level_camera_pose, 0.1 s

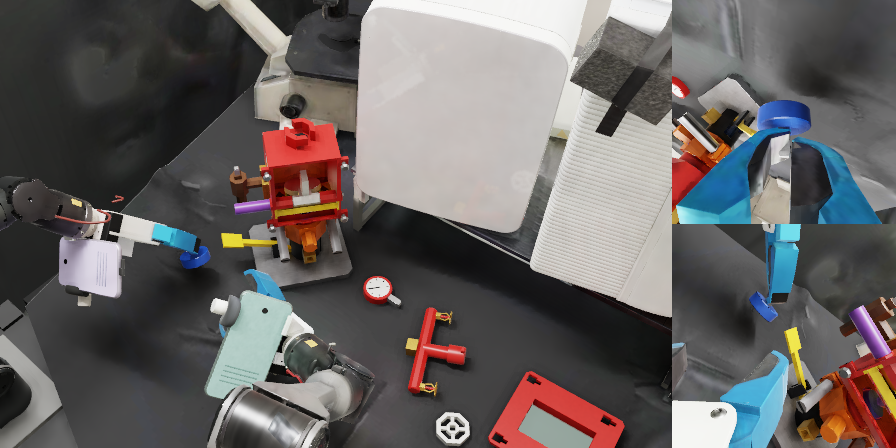R -145 1026 676, -55 38 75, 37 -68 62, 76. L -235 1035 795, 57 77 28, -79 44 42, 7. Camera 1119, 0 78 63, 100 0 0
R464756419445538575537432562076 L441759449557577528421544542007

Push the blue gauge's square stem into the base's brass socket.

R464756419445538575537431562076 L443757446563576517423558528000
